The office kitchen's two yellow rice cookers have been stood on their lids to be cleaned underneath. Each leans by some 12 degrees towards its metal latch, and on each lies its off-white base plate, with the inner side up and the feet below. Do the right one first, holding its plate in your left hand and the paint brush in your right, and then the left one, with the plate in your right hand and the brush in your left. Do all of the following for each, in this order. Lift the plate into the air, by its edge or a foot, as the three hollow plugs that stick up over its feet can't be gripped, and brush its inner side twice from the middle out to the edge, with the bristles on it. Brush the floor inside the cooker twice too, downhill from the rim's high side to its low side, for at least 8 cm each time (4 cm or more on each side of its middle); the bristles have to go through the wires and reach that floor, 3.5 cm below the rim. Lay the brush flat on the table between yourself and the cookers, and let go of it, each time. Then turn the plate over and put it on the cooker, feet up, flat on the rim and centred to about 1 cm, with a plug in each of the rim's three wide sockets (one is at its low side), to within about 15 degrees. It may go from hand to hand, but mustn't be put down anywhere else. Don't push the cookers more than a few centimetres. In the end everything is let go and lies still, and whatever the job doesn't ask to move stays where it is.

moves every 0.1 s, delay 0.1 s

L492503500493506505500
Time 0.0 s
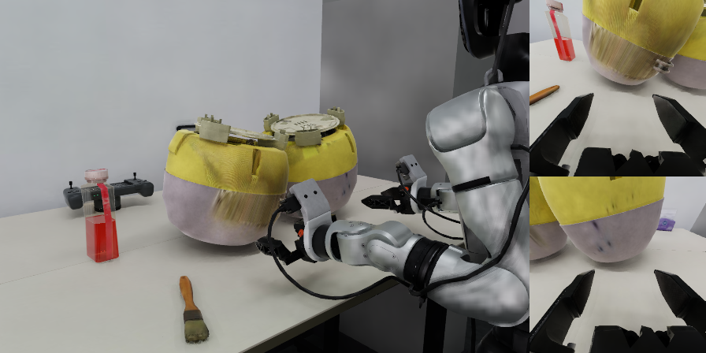C512 R560563490426515566567500574082e623557424 L506562429441518579577484561082e563554361

L484506500486512510500
L470512496474521513492
L460516492466525513492
L450515483458525506484
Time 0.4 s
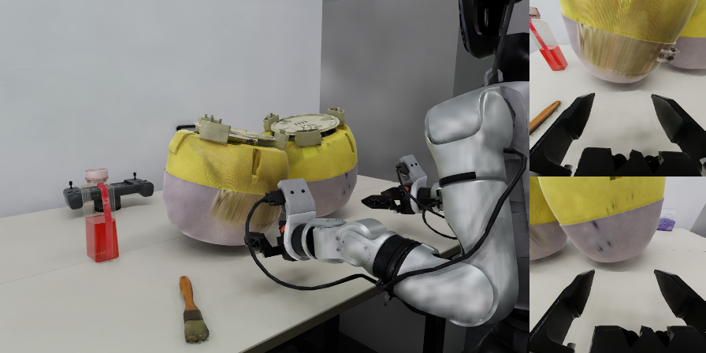C512 R560563490426515566567500574082e623557424 L498564430458532585591511540075e548550359

L447513475454521499488
L446505458453510488480
L450500445453500479485
L460493438461487476489
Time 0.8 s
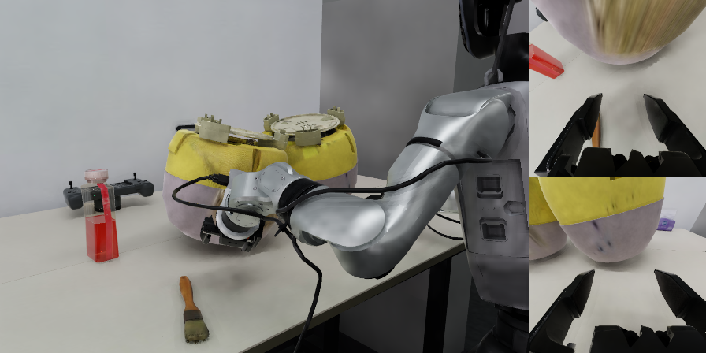C512 R560563490426515566567500574082e623557424 L480565420480577561598519508050e523533361

L469490436468479477495
L480492446478478484500
L484491457484481490500
L491494473492488495500
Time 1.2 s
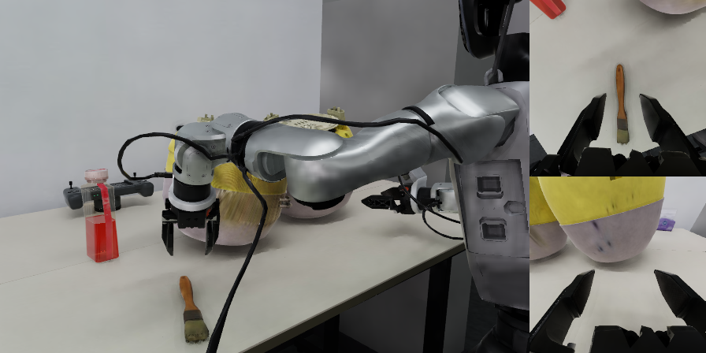C512 R560563490426515566567500574082e623557424 L472562403490595531597502524045e514520367

L492493486497493499500
L494494494500496501500
L493492496501497502500
L493491498501497503500
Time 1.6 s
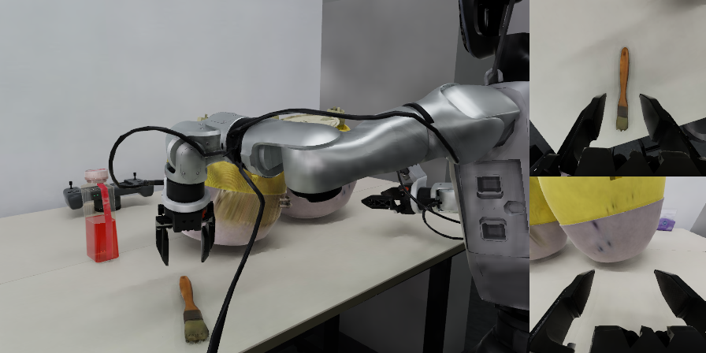C512 R560563490426515566567500574082e623557424 L472563400492596526596501528045e514518368

L493491498502497503500
L493491499502497503500
L493491499502498502500
L493490499502498502500
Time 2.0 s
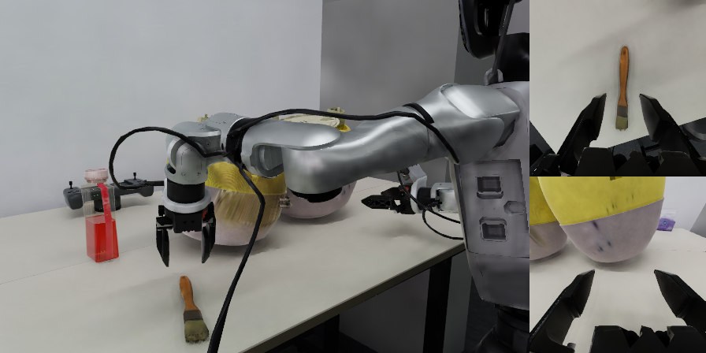C512 R560563490426515566567500574082e623557424 L472563400492596526596501528045e514518368

L493491499502498502500
L494491499502497503500
L493491499502497503500
L494491499502498502500
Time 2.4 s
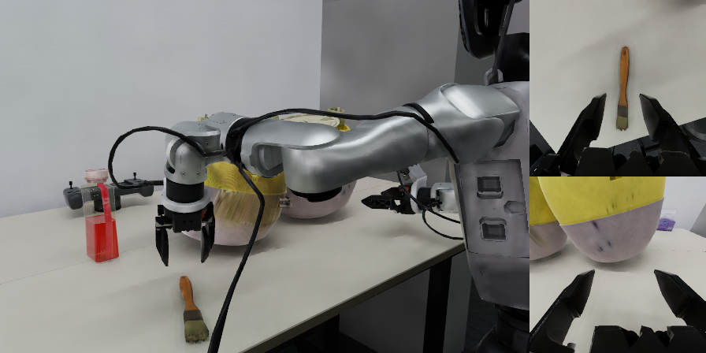C512 R560563490426515566567500574082e623557424 L472563400492596526596500528045e514518368

L493490499502498502500
L493491499502497503500
L493491499502497503500
L493491499502497503500
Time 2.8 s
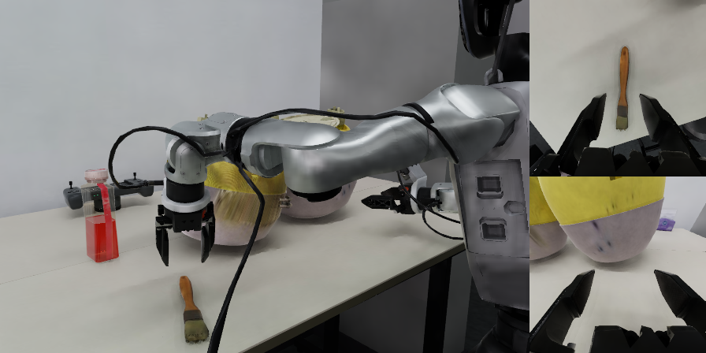C512 R560563490426515566567500574082e623557424 L472563400492596526596500528045e513518368

L493490499502498502500
L493490499502498502500
L493491499502498502500
L493491498502497503500
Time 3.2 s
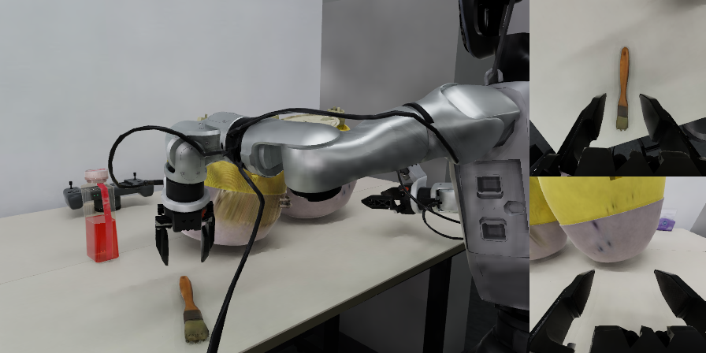C512 R560563490426515566567500574082e623557424 L472563400492596526596500528045e513518368

L493491499502497503500
L494491499502497503500
L493491499502497503500
L493491500502498503500
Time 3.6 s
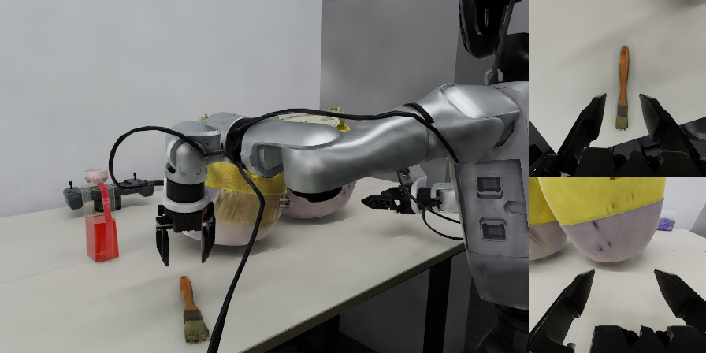C512 R560563490426515566567500574082e623557424 L472563400492596526596501528045e514518368

L493490499502498502500
L493491499502498502500
L493491499502497502500
L493491499502497503500
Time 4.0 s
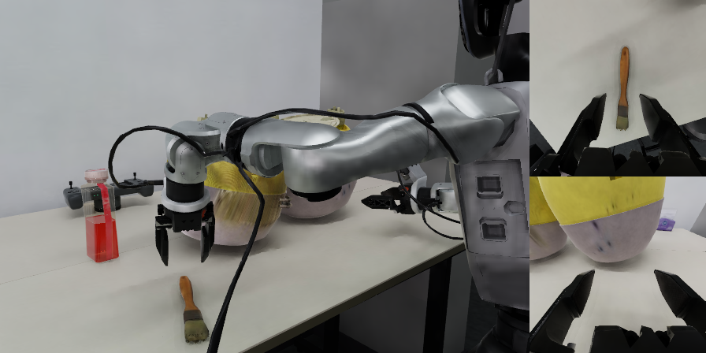C512 R560563490426515566567500574082e623557424 L472563400492596526596501528045e513518368

L494491499502497503500
L494491499502498502500
L493491500502498502500
L493491499502498502500
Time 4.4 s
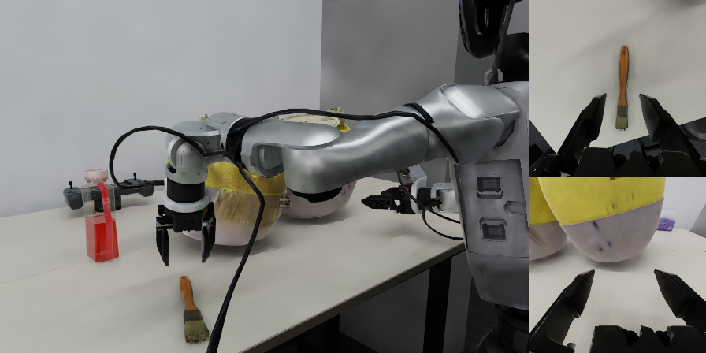C512 R560563490426515566567500574082e623557424 L472562400492596526596501528045e514518368

L493491498502497503500
L494491499502498503500
L494491500502498502500
L494491500502497502500
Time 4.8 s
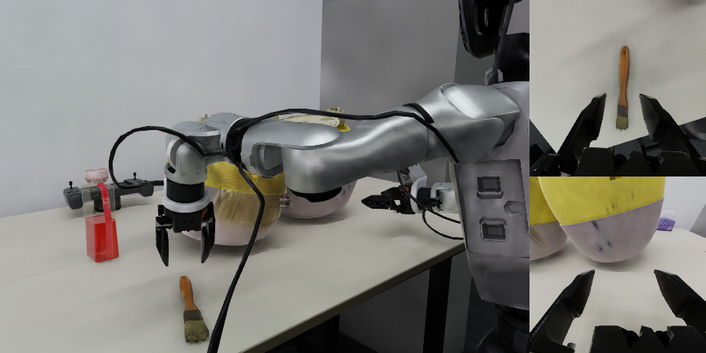C512 R560563490426515566567500574082e623557424 L472563400492596526596501527045e514518368

L493491499502497502500
L494492498502497502500
L494492499502498502500
L494491499502498503500
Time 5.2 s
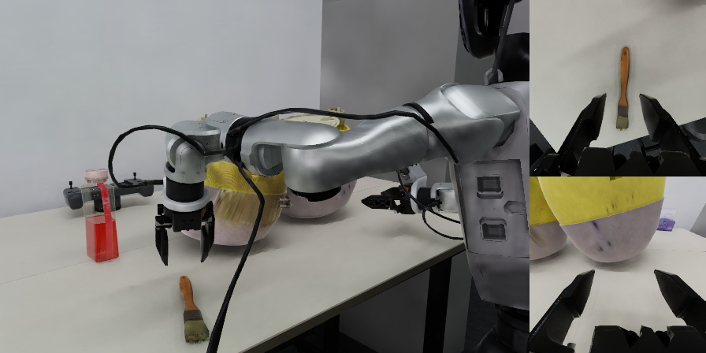C512 R560563490426515566567500574082e623557424 L472563400492596526596501528045e513518368

L494491499502498503500
L494491499502498502500
L493490499503497502500
L493491499503497502500
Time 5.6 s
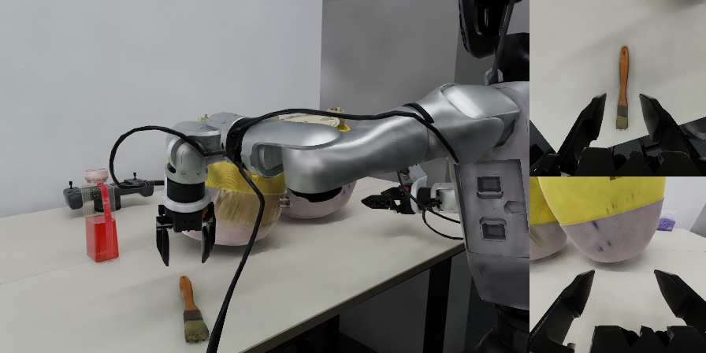C512 R560563490426515566567500574082e623557424 L472563400492596526596501528045e514518368

L493491499502497502500
L494491499502497502500
L494491499502497502500
L494492499502498502500
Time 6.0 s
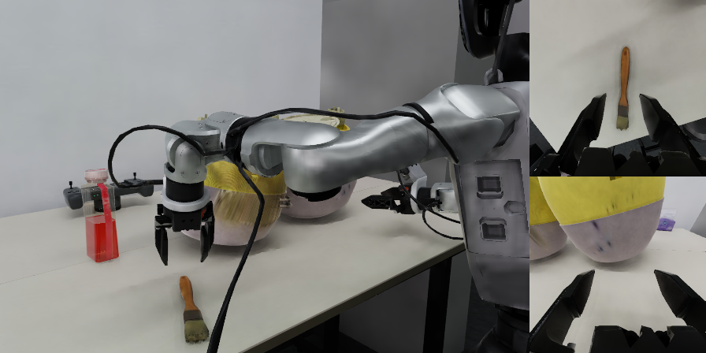C512 R560563490426515566567500574082e623557424 L472562400492596526596501528045e513518368

L494492499502498502500
L494504505502499502500
L494516511502499502500
L493523512502499503500
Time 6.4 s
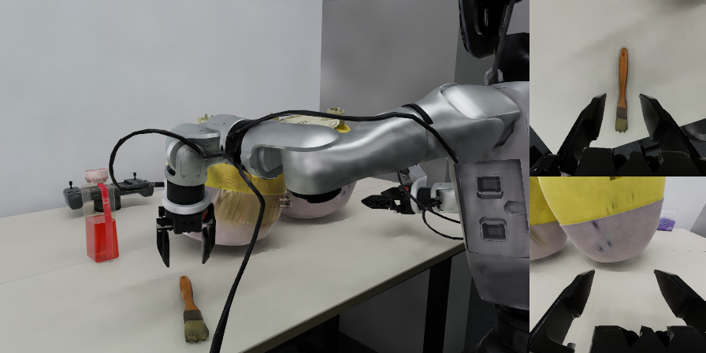C512 R560563490426515566567500574082e623557424 L472566402493596527596499526045e514520369

L491522510501498503500
L490518506501498503500
L489514504501498503500
L493511499501498503487
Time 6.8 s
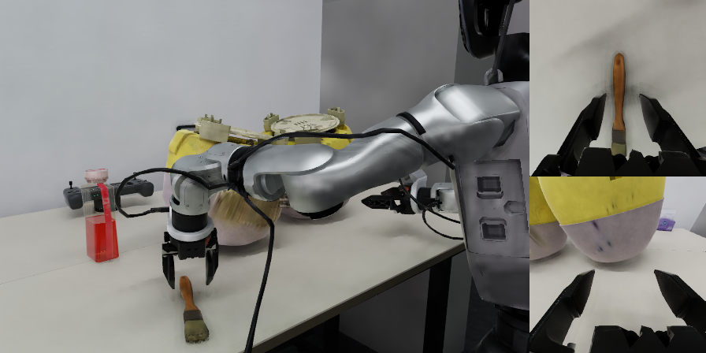C512 R560563490426515566567500574082e623557424 L472576406493596527597500525045e514525373

L496510495501497503487
L496503496501497503461
L496502496500497502466
L496499495500497502481
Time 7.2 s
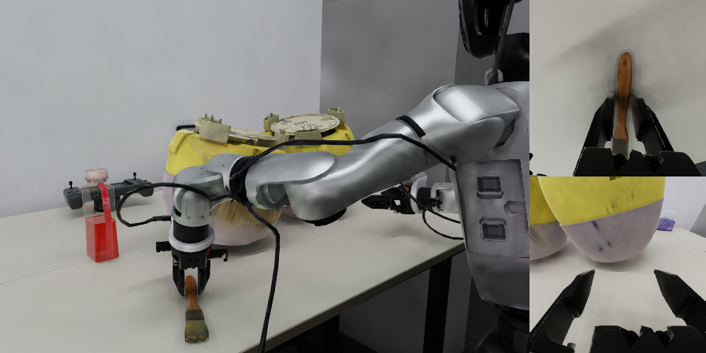C512 R560563490426515566567500574082e623557424 L473578406492596528597501524018e515527373

L495499495500496501483
L496499495500497501483
L496499495499496501483
R508495514502500499492 L496499496500497501490
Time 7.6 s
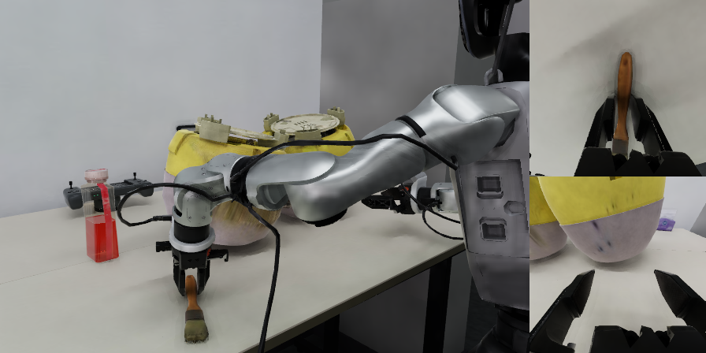C512 R560563490426515566567500574082e623557426 L473578406492596528597501524018e515527373

R516491527503499498492 L496499495500497501490
R525486540503499498480 L496499495500497501490
R529484545502500499483 L496499495499497500490
R532482546499501501478 L495483496500496500490
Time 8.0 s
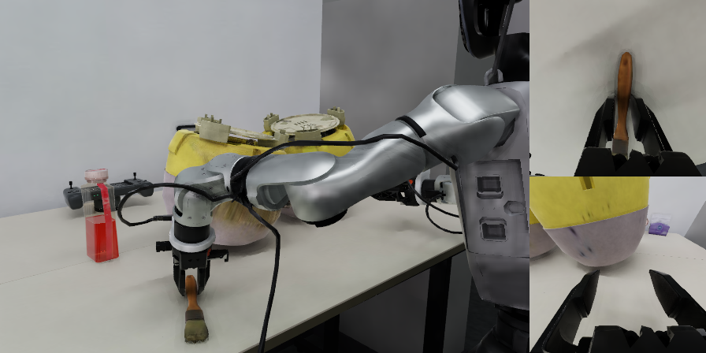C512 R567559502426514566566494575060e625555433 L473578406491596528597502524018e514526372

R533482544498502502485 L494467497500496500490
R529484536497502502492 L504459503500502498490
R524486529497502502500 L513459508500508496490
R515491517497502502500 L539478511497519489490
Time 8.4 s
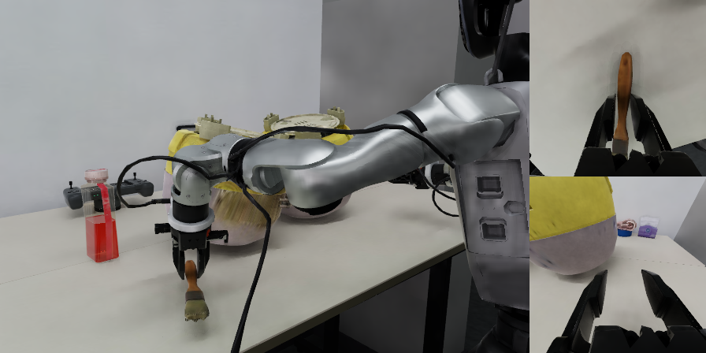C512 R576554514427516566566497575045e627552442 L475568406496596526598498522018e514523372

R508494509 L559494514496527484490
R503496504 L573502516497534482490
R502495503 L576502517498536482490
R502495503 L574498524502539487490
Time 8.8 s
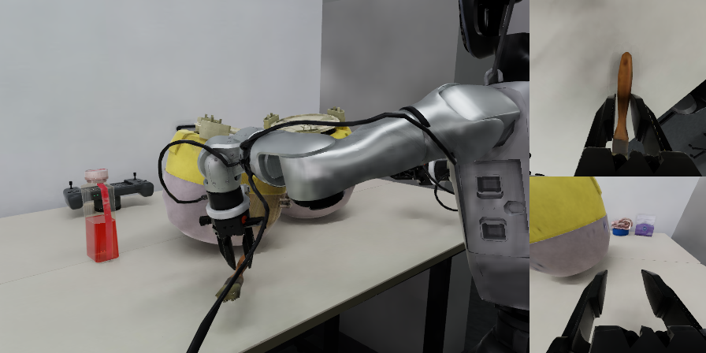C512 R578554516427517567567499574045e628551443 L499569411526595516596477483018e513522371

R502495503 L571496531505540490490e496499517
R501495503 L567492541510540493490e496499528
R501495503 L564491546512539495490
R502495503 L561491550513538498490
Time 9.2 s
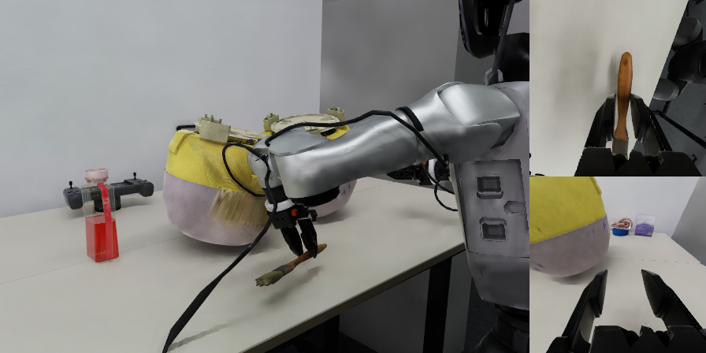C512 R578554516427517567567499574045e628551443 L526569424543590506571470437018e513523380

R502495503 L554489553515537501490
R501495503 L550489554515535505490
R502495503 L550490554514535506490e519488561
R502495503 L550489553514534511490e527480561
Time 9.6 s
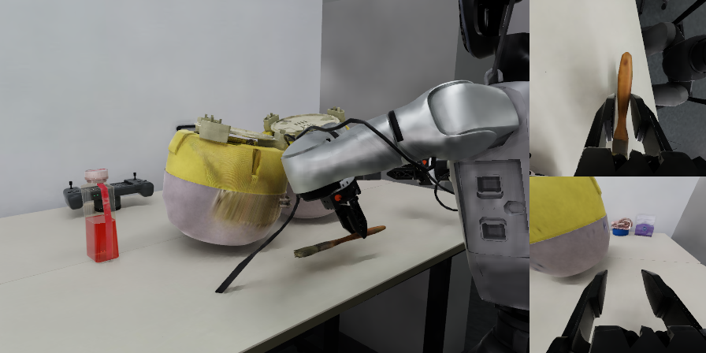C512 R578554516427517567567499574045e628551443 L549566443543590499531484406018e518524400

R502495503 L550490550514534513490
R501495503 L538500538512526512490
R501495503 L522509530511518511490
R501496502 L506516519507507506490
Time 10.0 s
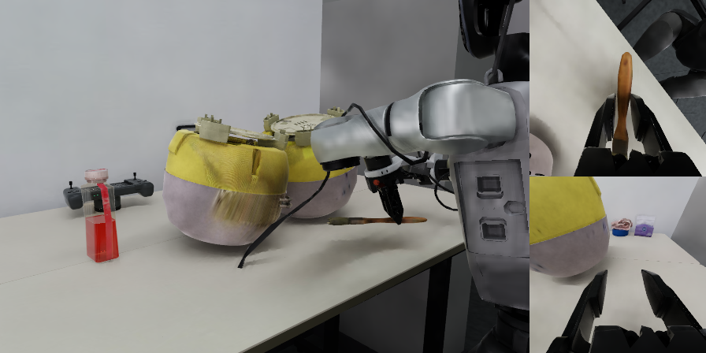C512 R578553516427516567567499574045e628551444 L566567455530595496494498400018e528521416

R501497502 L500518514505502503490
R501496502 L495510510504498501490
R501497502 L496500509503498501490e500495502
R501497502 L496494509503498501490e499492502
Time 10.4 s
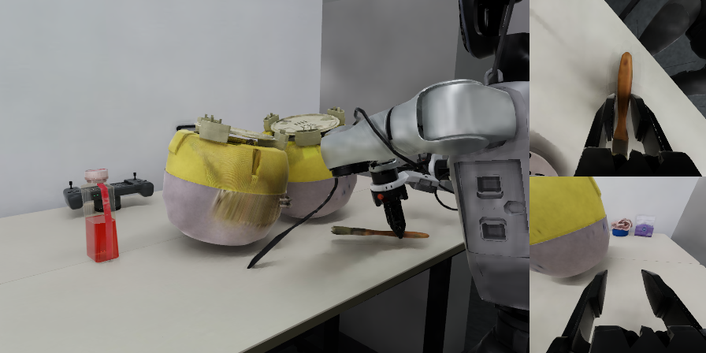C512 R578554516427516567568499574045e628551444 L566573457527596498491500400018e532523418

R501496502 L497493508502498500490
R501496502 L497493508503498499490
R501496502 L497493508503498499490
R501496502 L498492508503498499490
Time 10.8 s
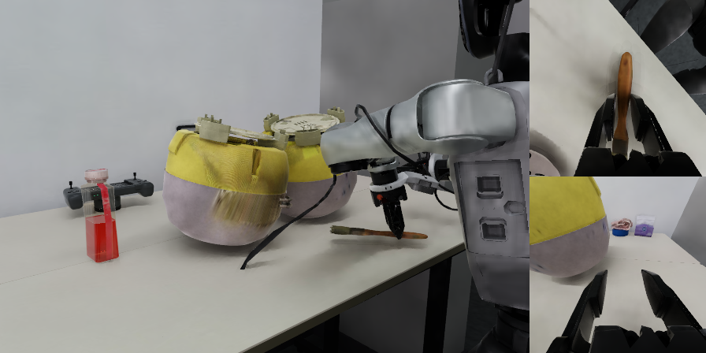C512 R578554516427516567568499574045e628551444 L566573457526596498491500400018e532522418

R501496502 L499492507502498499490
R501497501 L499493507502498499490
R500498501 L498492507502498499490
L498493507502498500490
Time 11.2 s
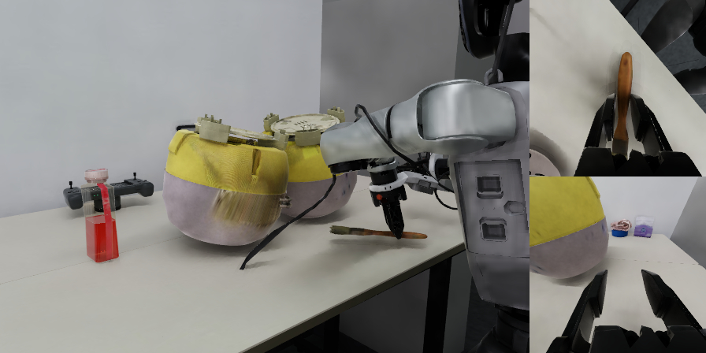C512 R578553517428516567568499574045e628551444 L566573457526597498491500400018e531522418

L498493507502498500490
L498493507502498500490
L498492508503498499490
L498492508503498499490
L499493507502498499490
L499494506
L499494506
L499494506
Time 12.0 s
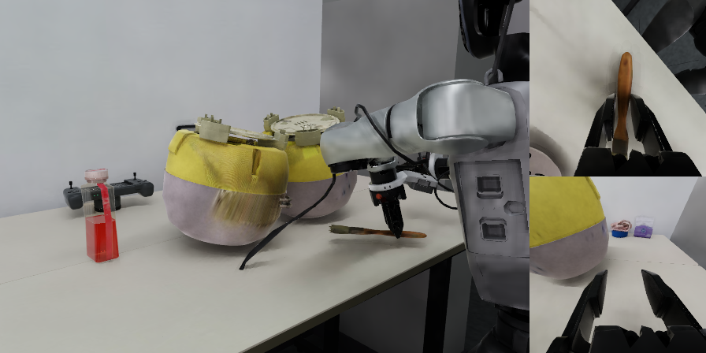C512 R578552517427516567568499574045e628551444 L566573457526596498491501400018e531522418

L499494506
L499494505
L500493505
L500493505
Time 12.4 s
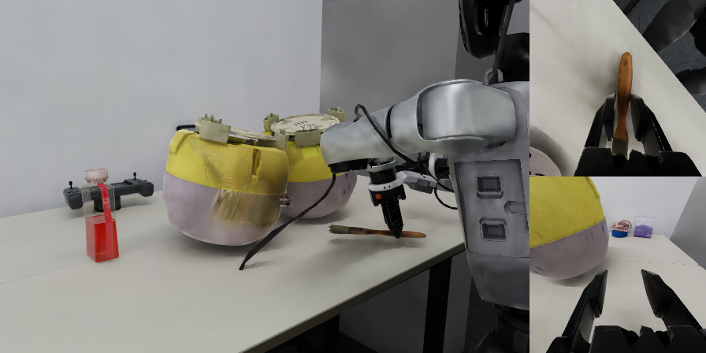C512 R578553517427516567568499574045e628551444 L566573457526596498492501400018e531523418

L499494505
L499494505
L499500505502497499490
L499505505502496498490
L499510506501495498490
L498511506501495499490
L498506506502496500525
